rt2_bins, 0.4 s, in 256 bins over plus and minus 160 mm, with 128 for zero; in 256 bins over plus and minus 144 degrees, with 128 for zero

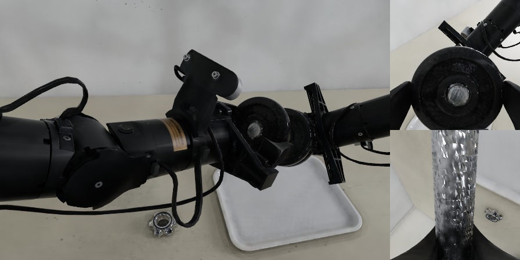R 345 -170 153, 31 72 -62, -84 -10 -54, 21. L 274 -90 248, 53 -77 -35, -82 -57 1, 94. Camera 7 -10 487, 75 0 -66, -2 -100 -2

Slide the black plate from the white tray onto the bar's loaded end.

0 128 128 128 128 128 129 255 130 125 126 128 128 128 63
